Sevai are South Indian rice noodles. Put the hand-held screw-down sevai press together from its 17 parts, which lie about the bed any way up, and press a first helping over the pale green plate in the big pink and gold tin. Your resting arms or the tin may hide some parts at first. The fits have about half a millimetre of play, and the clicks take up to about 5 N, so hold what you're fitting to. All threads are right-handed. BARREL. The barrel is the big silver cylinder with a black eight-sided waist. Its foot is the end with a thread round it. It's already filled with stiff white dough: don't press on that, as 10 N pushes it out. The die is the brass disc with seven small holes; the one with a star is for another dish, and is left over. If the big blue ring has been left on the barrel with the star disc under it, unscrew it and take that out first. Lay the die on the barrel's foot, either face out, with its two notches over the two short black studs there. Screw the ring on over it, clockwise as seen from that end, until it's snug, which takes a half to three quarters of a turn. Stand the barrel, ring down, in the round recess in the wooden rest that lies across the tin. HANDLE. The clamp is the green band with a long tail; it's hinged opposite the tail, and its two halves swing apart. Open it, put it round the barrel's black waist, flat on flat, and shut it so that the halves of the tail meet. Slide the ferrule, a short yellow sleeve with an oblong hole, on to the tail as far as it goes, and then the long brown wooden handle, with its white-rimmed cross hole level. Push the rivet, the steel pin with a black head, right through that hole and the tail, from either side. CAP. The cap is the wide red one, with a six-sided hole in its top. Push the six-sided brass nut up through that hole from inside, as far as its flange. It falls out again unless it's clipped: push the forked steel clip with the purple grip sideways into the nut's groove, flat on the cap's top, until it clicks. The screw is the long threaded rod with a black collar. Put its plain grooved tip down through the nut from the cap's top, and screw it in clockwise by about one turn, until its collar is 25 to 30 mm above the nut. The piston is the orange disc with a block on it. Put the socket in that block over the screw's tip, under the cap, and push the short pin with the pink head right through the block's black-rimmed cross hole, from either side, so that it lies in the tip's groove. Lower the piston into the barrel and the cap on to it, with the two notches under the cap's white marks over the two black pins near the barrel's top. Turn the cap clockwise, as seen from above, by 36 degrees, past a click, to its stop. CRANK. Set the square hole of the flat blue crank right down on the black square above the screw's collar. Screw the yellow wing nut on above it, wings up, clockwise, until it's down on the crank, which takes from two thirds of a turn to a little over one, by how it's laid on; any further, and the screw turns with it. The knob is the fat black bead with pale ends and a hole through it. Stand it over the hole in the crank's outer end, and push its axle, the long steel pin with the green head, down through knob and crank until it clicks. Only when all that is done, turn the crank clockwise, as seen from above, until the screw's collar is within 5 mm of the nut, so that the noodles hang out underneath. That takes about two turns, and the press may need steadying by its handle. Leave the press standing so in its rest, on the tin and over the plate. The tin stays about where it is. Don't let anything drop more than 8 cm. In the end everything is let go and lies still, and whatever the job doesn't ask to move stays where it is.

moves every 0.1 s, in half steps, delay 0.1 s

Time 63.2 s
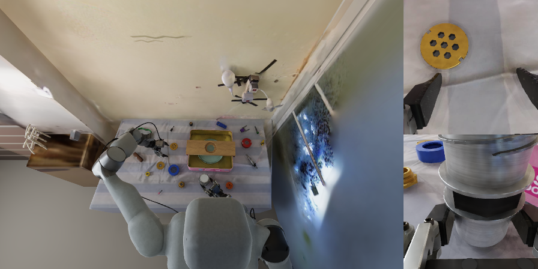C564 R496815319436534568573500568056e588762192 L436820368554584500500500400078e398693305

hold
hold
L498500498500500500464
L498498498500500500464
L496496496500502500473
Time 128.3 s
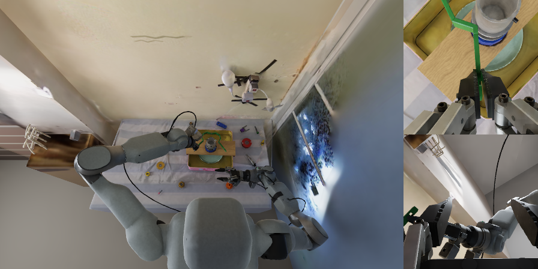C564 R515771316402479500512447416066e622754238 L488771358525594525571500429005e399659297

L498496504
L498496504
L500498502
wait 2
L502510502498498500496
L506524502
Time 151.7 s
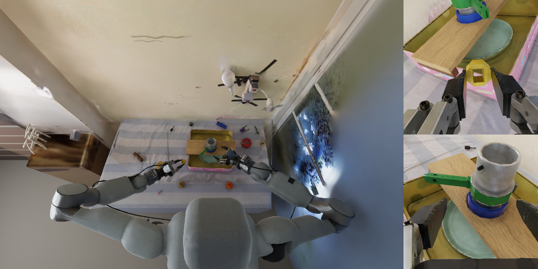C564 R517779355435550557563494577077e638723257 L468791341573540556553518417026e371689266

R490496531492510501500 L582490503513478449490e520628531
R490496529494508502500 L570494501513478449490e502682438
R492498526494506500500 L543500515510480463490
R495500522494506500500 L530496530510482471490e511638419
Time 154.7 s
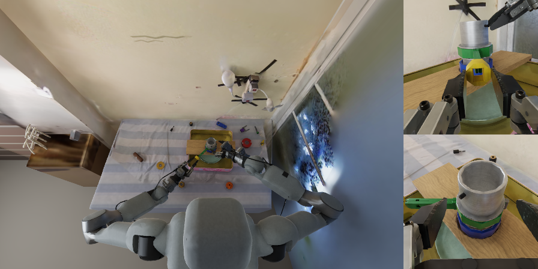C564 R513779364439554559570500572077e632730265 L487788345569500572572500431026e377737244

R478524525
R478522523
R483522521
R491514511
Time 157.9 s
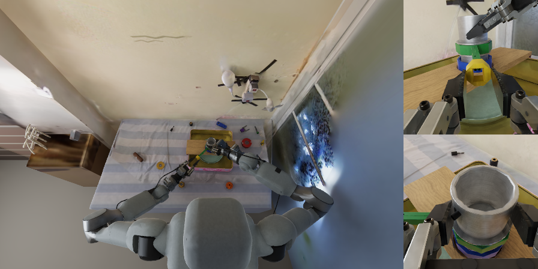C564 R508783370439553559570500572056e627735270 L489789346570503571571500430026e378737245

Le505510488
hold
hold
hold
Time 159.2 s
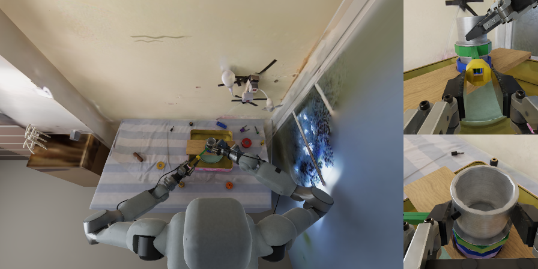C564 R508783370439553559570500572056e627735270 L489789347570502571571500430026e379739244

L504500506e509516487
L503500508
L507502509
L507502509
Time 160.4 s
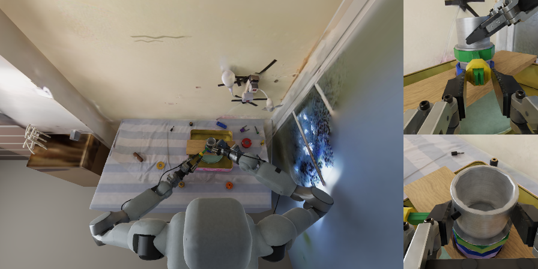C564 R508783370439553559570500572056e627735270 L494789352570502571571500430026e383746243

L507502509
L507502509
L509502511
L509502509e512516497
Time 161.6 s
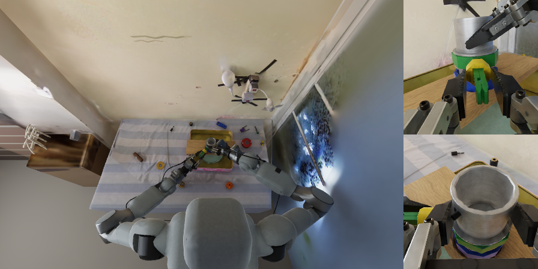C564 R508783370439553559570500572056e627735270 L499788357570502571571500430026e387751244

L507502509
L507502509
L509502509
L507502509
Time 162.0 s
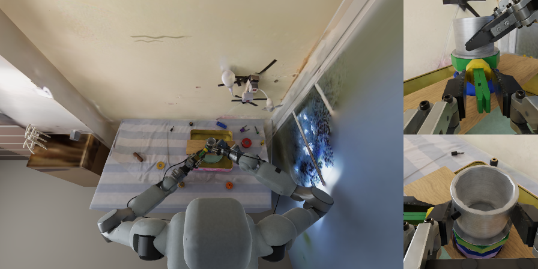C564 R508783370439553559570500572056e627735270 L501788359570502571571500430026e389752246

L506502506
L506502506
L500500500
R498504498 L500500500
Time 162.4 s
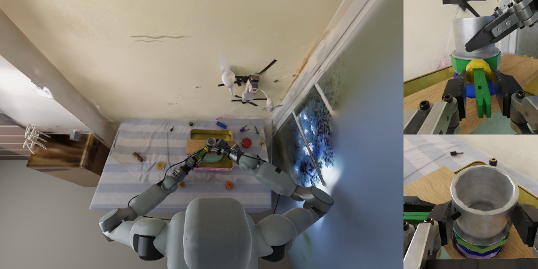C564 R508783370439553559570500572056e627735270 L501788360570502571571500430026e389753246

R498504496
R498504496
R498504496
R498504496 L500500500500500500524
R498504496 L500500500500500500524
R498504496 L500500500500500500519
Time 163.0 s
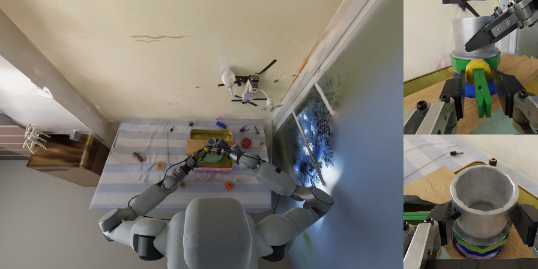C564 R508783370439553559570500572056e627735270 L501789360570502571571500430036e389753246

R498504496 L500500500500500500506
R498504496
R498504496
R498504496
R498504496 L487498487
R498504496 L474496474
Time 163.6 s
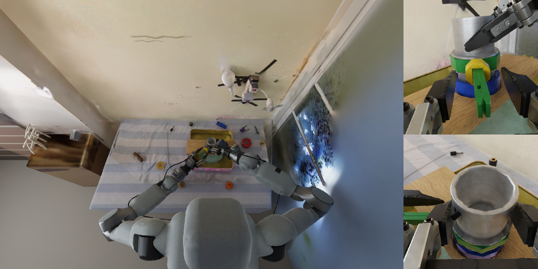C564 R508783370439553559570500572056e627735270 L501788359570502571571500430048e388752245

R498504496 L468464474498482498500
R498504496 L469430482496466496500
R498504496 L465404480495454492500
R498504496 L447402487493444491500
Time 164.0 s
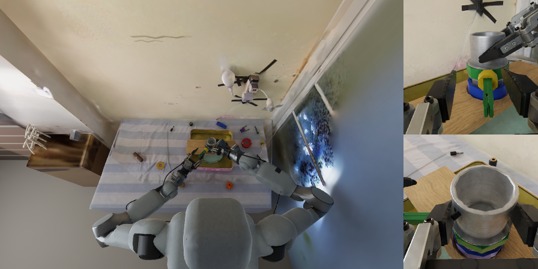C564 R508783370439553559570500572056e627735270 L491778357551504586586498449048e385748238

R498504496 L415434484493452491500
R498504496 L387464485493460491500
R498504496 L362490489492462495500
R498504496 L366490489492464495500
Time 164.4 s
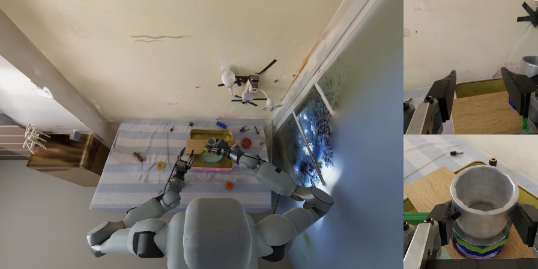C564 R508783370439553559570500572056e627735270 L469768355521507598598491480048e381743230

R498504496 L364494491492462497500
R498504496 L366492491492462497500
R498504496 L366498489490462497500
R498504496 L366500491490462499500
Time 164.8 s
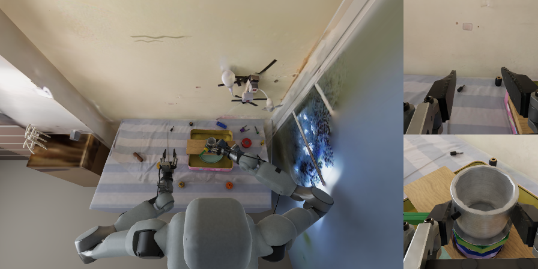C564 R508783370439553559570500572056e627735270 L444768353496513599599489505048e377735227

R498504496 L366504491490462499500
R498504496 L364504493490462499500
R498504496 L364506493490462499500
R498504496 L364506493490460501500
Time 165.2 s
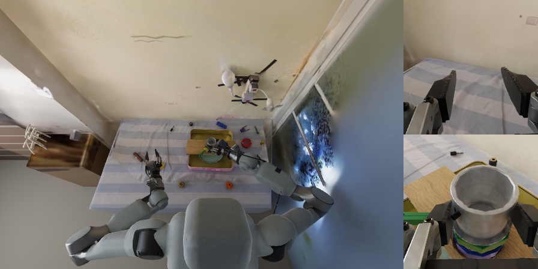C564 R508783370439553559570500572056e627735270 L412770351466522591592489537048e374729226

R498504496 L388546495490458501500
R498504496 L414582498488460501500
R498504496 L452622497488464499500
R498504496 L478632501490466501500
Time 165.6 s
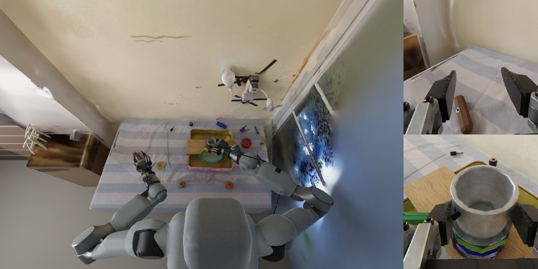C564 R508783370439553559570500572056e627735270 L395781350444528578580494560048e379738227

R498504496 L492636497488470499500e602626511
R498504496 L492624499488474499500e602604509
R498504496 L488596497492478499500
R498504496 L490570499494484502500
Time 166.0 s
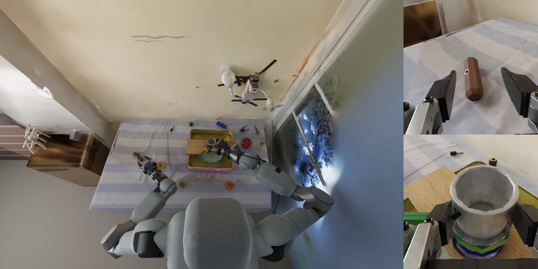C564 R508783370439553559570500572056e627735270 L393808349429534562565499576048e397760229

R498504496 L492534499498492502500
R498504496 L498512500e523516491
R498504496 Le517510489
R498504496 L498506494
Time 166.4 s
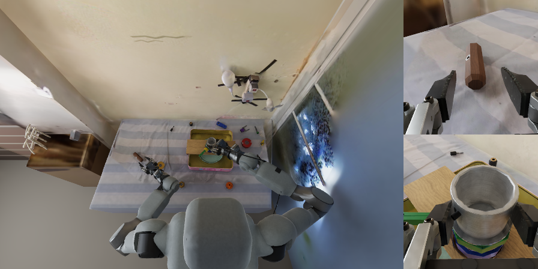C564 R508783370439553559570500572056e627735270 L393812350427533559563500578048e403765230

R498504496 L496504496
R498504496 L498502498
R498504496
R498504496
R498504496 L485508509
R498504496 L471512520498504500500
R498504496 L462512526
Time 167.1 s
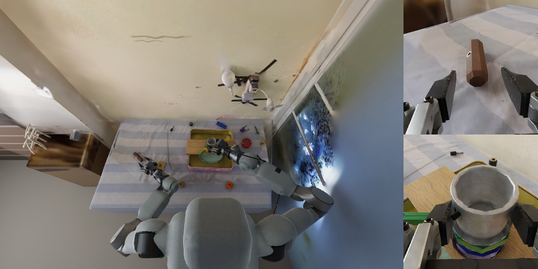C564 R508783370439553559570500572056e627735270 L391815351428535560564500577048e404765230

R498504496 L460508527e510506501
R498504496 L468512526e518512499
R498504496 L469514520
R498504496 L481508513
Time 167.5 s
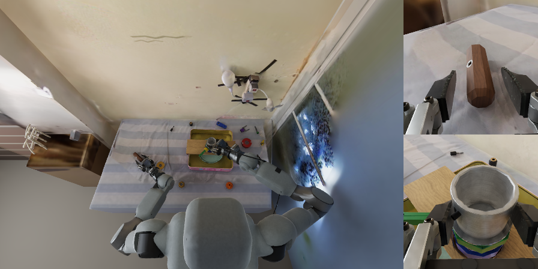C564 R508783370439553559570500572056e627735270 L384817356428535560564501577048e404766231

R498504496 L493498508
R498504496 L500498504
R498504496
R498504496
R498504496
R498504496
R498504496
R498504496 L502500500500500498464
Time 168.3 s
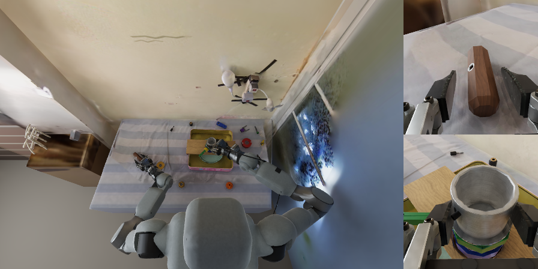C564 R508783370439553559570500572056e627735270 L383817357428534560564501577048e404766232

R498504496 L502500500500500498464
R498504496 L500498500500500500474
R498504496 L500500500500500500488
R498504496 L500500500500500500488
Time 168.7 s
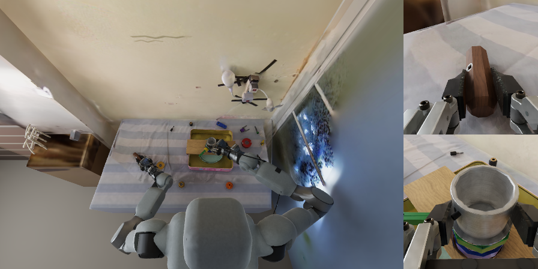C564 R508783370439553559570500572056e627735270 L383817357428535560564500577026e404766231

R498504496 L500500500500500500488
R498504496
R498504496
R498504496
R498504496
R498504496
R498504496
R498504496
R498504496
R498504496 L502480498
R498504496 L502462498
R498504496 L537456492503518490490
R498504496 L573462483501532482490
R498504496 L606466469500544476490
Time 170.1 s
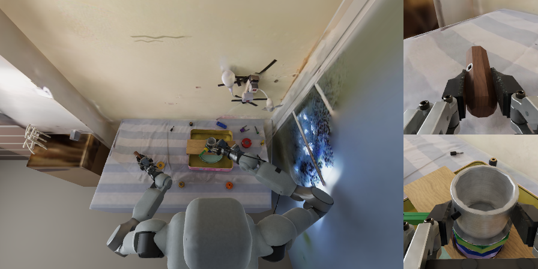C564 R508783370439553559570500572056e627735270 L390810356437539568572496569026e397759226

R498504496 L628466466502554470490
R498504496 L631466460502556470490
R498504496 L631468458502554470490
R498504496 L631468460502554470490
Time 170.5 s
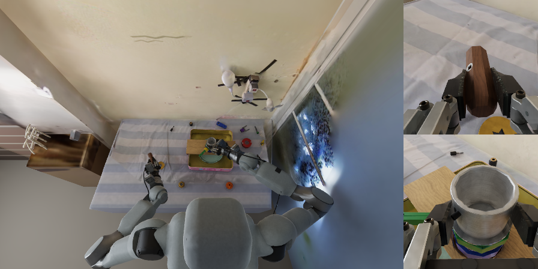C564 R508783370439553559570500572056e627735270 L414805350473547584589479541026e385744216

R498504496 L629470460500554470490
R498504496 L625472460500554472490
R498504496 L625470460502554472490
R498504496 L625472460500554472490
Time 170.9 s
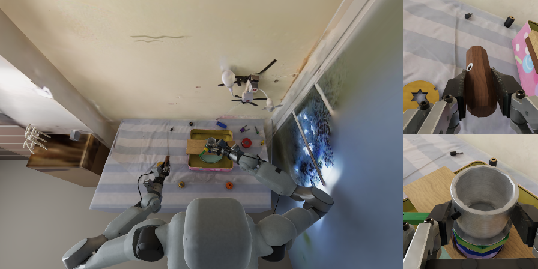C564 R508783370439553559570500572056e627735270 L445798342525546585589455498026e374725216

R498504496 L623474462500554472490
R498504496 L621474464502552472490
R498504496 L620474466502552470490
R498504496 L612474471500548472490
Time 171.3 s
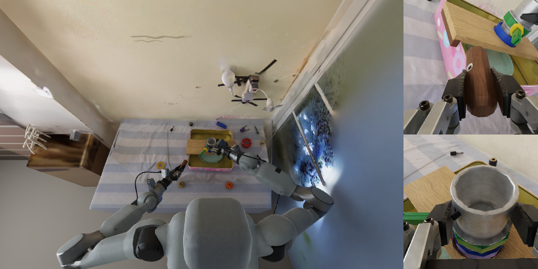C564 R508783370439553559570500572056e627735270 L470792334561537570573439469026e372722219

R498504496 L600476478502544474490e520562531
R498504496 L574484501503528484490
R498504496 L549496519500512494490
R498504496 L525496516
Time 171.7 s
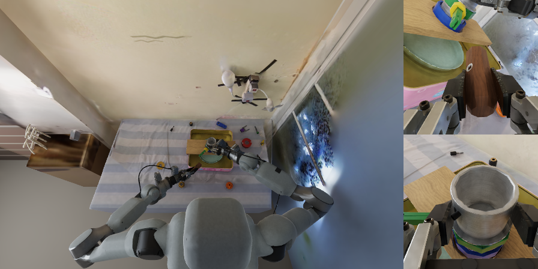C564 R508783370439553559570500572056e627735270 L489788331582526550552429452026e376733224

R498504496 L508496507
R498504496
R498504496
R498504496
R498504496
R498504496
R498504496
R498504496 L491502511
R498504496 L482502523500500498490
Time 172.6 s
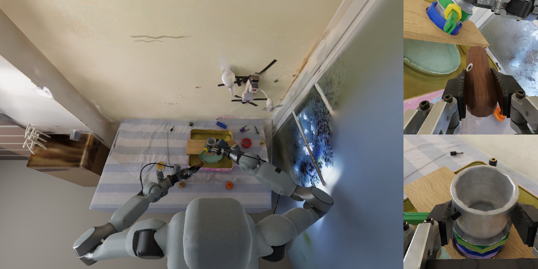C564 R508783370439553559570500572056e627735270 L490788332583526550551429451026e378736226

R498504496 L476502531
R498504496 L478502529
R498504496 L480500525
R498504496 L485500519
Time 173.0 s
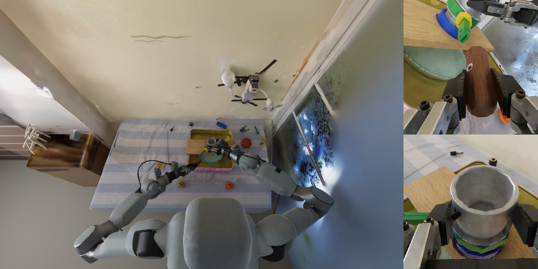C564 R508783370439553559570500572056e627735270 L486789336583525550551429451026e378737227

R498504496 L489500515
R498504496 L495500516500500498490
R498504496 L497498516
R498504496 L499500518
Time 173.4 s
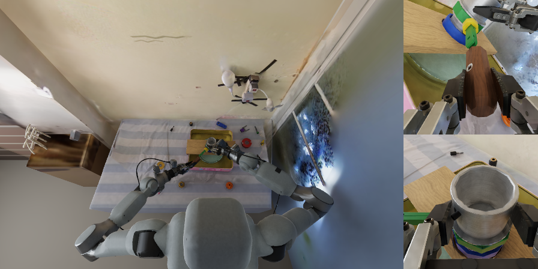C564 R508783370439553559570500572056e627735270 L485789340583525550550429451026e378738229

R498504496 L499500514
R498504496 L499500508
R498504496
R498504496
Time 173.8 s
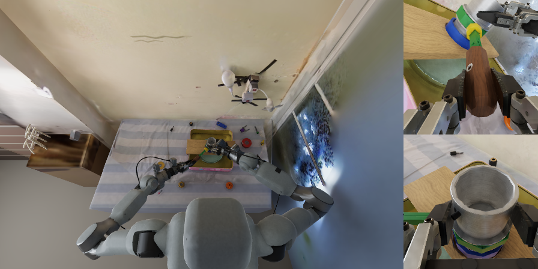C564 R508783370439553559570500572056e627735270 L485789342583525550550429451026e379739229

R498504496
R498504496
R498504496
R498504496
R498504496
R498504496 L502500500
R498504496 L504500502502498498490
R498504496 L504500504
R498504496 L504500502
R498504496 L504502502
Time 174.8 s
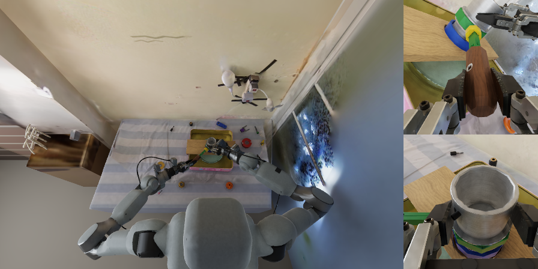C564 R508783370439553559570500572056e627735270 L485789342583523551550429451026e380740229

R498504496 L504500504
R498504496 L506500506
R498504496 L509500509
R498504496 L509500509
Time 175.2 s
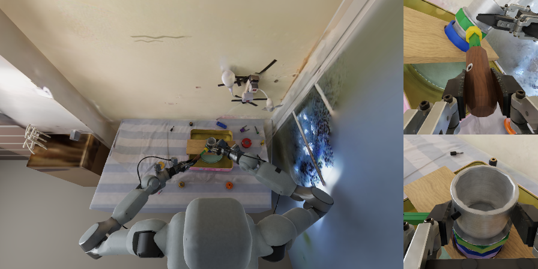C564 R508783370439553559570500572056e627735270 L486789343583523551550429451026e380742230

R498504496 L509500509
R498504496 L509500509
R498504496 L508500507
R498504496 L509500509
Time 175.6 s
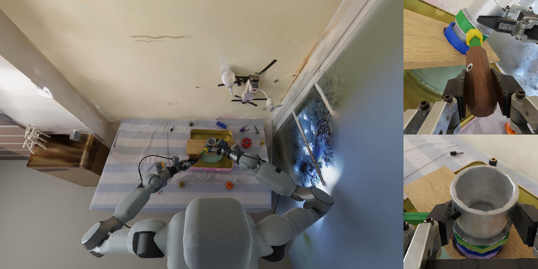C564 R508783370439553559570500572056e627735270 L488789345583523551550429451026e381743231

R498504496 L511500511
R498504496 L509500509
R498504496 L508500507
R498504496 L509500509
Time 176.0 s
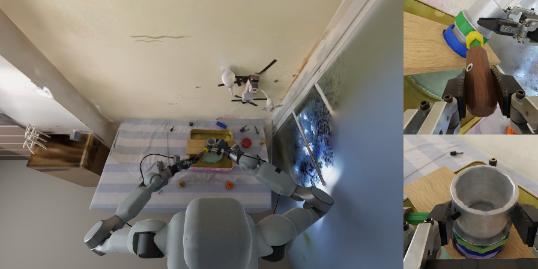C564 R508783370439553559570500572056e627735270 L490789347583523551550429451026e383746233

R498504496 L510500507
R498504496 L510500507
R498504496 L509502509
R498504496 L509500509
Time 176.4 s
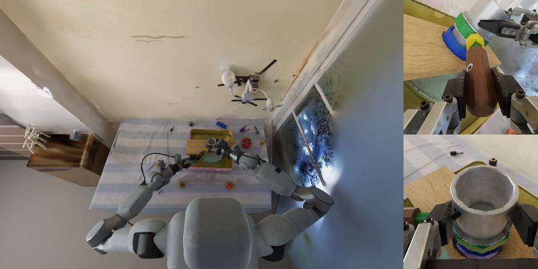C564 R508783370439553559570500572056e627735270 L491789349583523551550429451026e384747234

R498504496 L509500509
R498504496 L509500509
R498504496 L510500507
R498504496 L508500507
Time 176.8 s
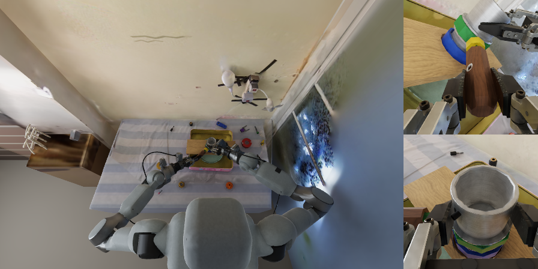C564 R508783370439553559570500572056e627735270 L493789350583523551550429451026e385749235

R498504496 L510502507
R498504496 L508502507
R498504496 L508500505
R498504496 L506500504
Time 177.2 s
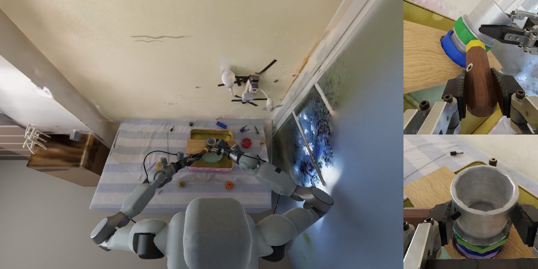C564 R508783370439553559570500572056e627735270 L494789352583523551550429451026e386750237

R498504496 L508500505
R498504496 L500500500
R496504494 L500500500
R494504494
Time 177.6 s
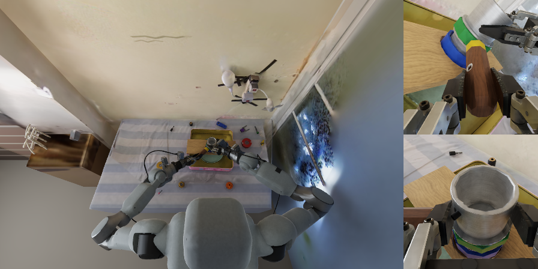C564 R509783371439553560570500571056e628735270 L495789352583523551550429451026e387751237

R494504494
R496504494 L500500500500500500519
R496504494 L500500500500500500519
R494504494 L500500500500500500516
R494504494 L500500500500500500505
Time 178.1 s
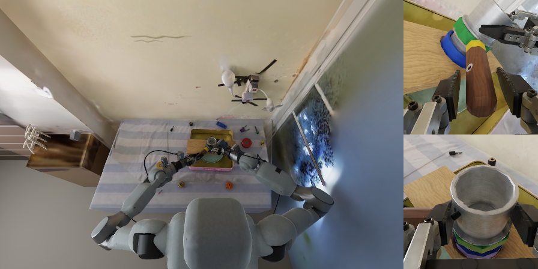C564 R509783371439553560570500571056e628735270 L495789352583523551550429451041e387751237

R496504494
R496504494
R494504494
R494504494 L485496491
R496504494 L471490482
R496504494 L450480501497500510500
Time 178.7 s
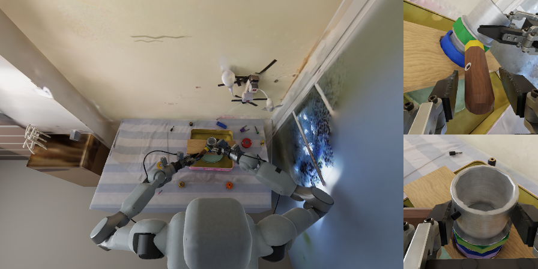C564 R509783371439553560570500571056e628735270 L492788351583523551550429451044e385748237

R494504494 L441468520495500520500
R494504494 L424458561496498536500
R496504494 L418458585493500546500
R496504494 L413456601495500548500e476446591
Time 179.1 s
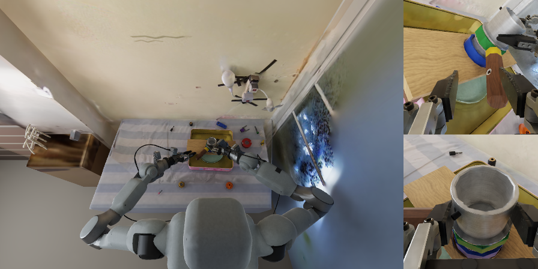C564 R509783371439553560570500571056e628735270 L478784359575546548566439456044e378737243

R494504494 L409464604495498548500e475424607
R494504494 L405484602493498552500
R496504494 L407490602493500552500
R496504494 L399510602491500553500e501328632
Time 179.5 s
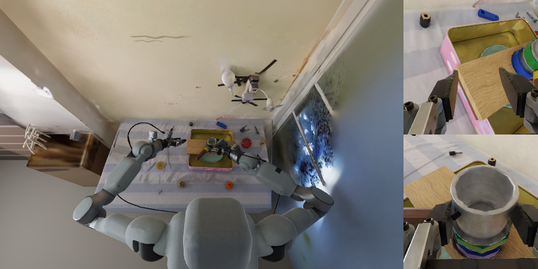C564 R509783371439553560570500571056e628735270 L463780377557569545582460459044e376720264

R494504494 L385524609488498559500e529314642
R494504494 L379556608488496559500e549352635
R496504494 L373580608490496559500e566394627
R496504494 L388590589495496548500e566446600
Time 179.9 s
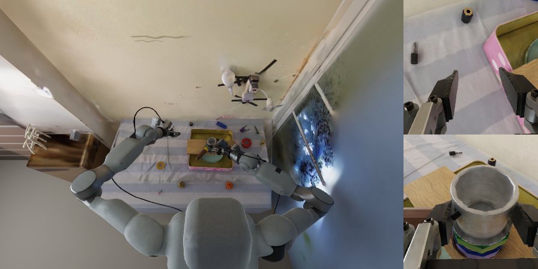C564 R509783371439553560570500571056e628735270 L447790394531587539591485461044e381701285

R494504494 L424586559496496532500
R494504494 L456574531495498520500
R496504494 L472554522495498514500
R496504494 L481528511498498506500e523490524
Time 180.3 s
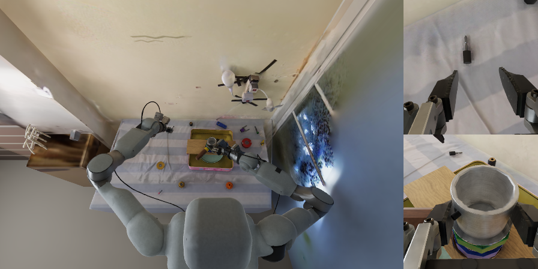C564 R509783371439553560570500571056e628735270 L437803403517591537592498462044e390697298

R494504494 L492510503e511484511
R494504494 L492500501
R496504494
R496504494
